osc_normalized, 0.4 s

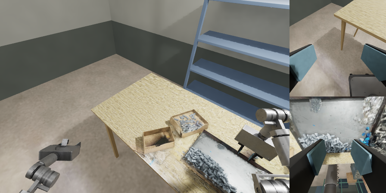R 388 -521 199, -6 6 -100, -73 -68 1, 45. L 472 412 148, 73 3 -68, -1 -100 -5, 82. Base. Camera 72 -4 889, 74 -1 -67, -1 -100 0

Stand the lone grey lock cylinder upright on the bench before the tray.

[0.000, 0.000, -0.176, 0.000, 0.000, 0.000, -0.10, 0.000, 0.000, -0.176, 0.000, 0.000, 0.000, -1.00, 0.000, 0.000, 0.000]
